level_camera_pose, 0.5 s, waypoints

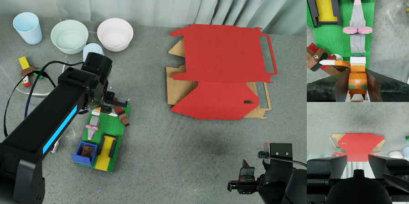R 289 641 133, -1 71 71, -100 1 -1, 45. L -93 777 331, 5 97 24, -98 0 21, 22. Camera 853, 8 91 40, 100 -8 0
R572660283499571571400501499045 L477694333505597524402500521022

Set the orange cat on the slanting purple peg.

R572660283499571571400501499046 L477694332505597524402500521037
